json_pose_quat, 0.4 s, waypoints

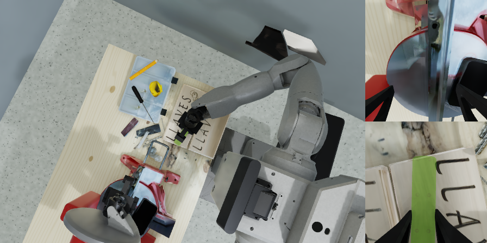R 318 -113 32, 7 40 -91, 98 -21 -2, 33. L 460 261 176, 4 3 -100, -100 2 -4, 89. Camera 318 -71 1494, 2 -5 -100, -93 -38 0
{"right": {"position": [0.318, -0.113, 0.032], "rotation": [0.139, -0.763, -0.612, -0.155], "gripper": 0.033}, "left": {"position": [0.460, 0.261, 0.176], "rotation": [0.024, -0.702, 0.712, -0.002], "gripper": 0.089}}

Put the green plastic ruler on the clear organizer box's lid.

{"right": {"position": [0.318, -0.110, 0.099], "rotation": [0.137, -0.761, -0.614, -0.156], "gripper": 0.024}}
